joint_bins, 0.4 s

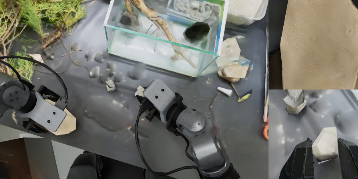R joints -11 -22 15 -35 4 60 33, 259 -52 57, 50 59 -63, 76 -65 -1, 21. L joints -47 72 -61 4 -6 -14 -68, 205 169 20, -23 -35 -91, -86 50 2, 67. Camera 149 7 713, 18 -6 -98, 0 -100 6

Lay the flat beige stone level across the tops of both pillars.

129 130 132 139 126 117 126 0 118 128 131 108 121 157 123 82
